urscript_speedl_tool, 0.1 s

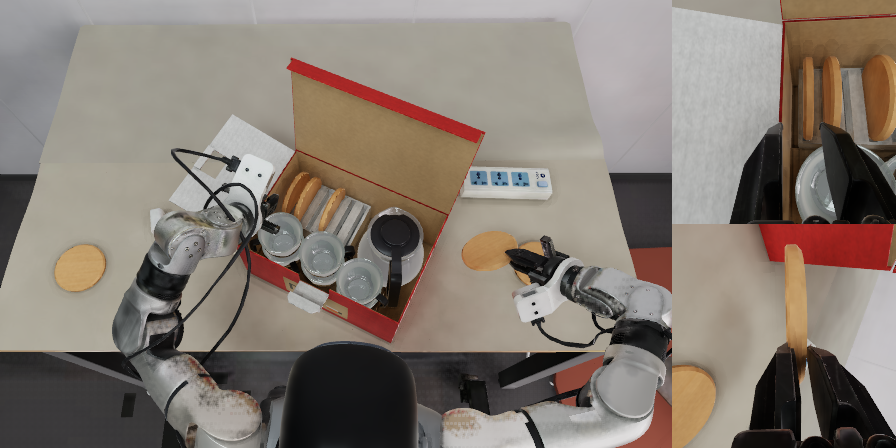R 285 757 304, -52 60 60, -40 -80 45, 7. L -115 702 391, 26 67 70, 90 9 -43, 21. Camera 876, -1 90 43, 100 1 0

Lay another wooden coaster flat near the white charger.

speedl(in_tool([0.002, -0.040, 0.031, -0.33, -0.14, 0.11]), a=5) # right
rq_move(255) # right
speedl(in_tool([0.016, 0.019, 0.054, -0.01, -0.18, -0.07]), a=5) # left
rq_move(193) # left
